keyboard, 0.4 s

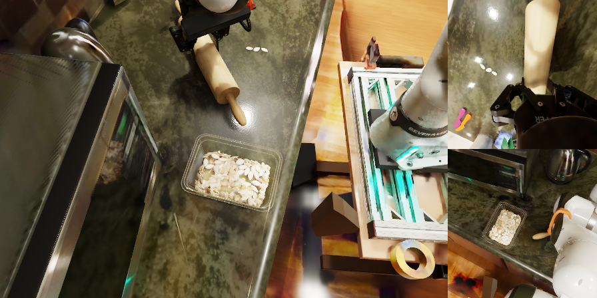R -54 570 567, 4 100 3, -92 5 -40, 59. Camera 606, -1 89 46, 100 1 0

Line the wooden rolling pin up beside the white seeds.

> d10 r11 w6 i9 q16 l6 x40
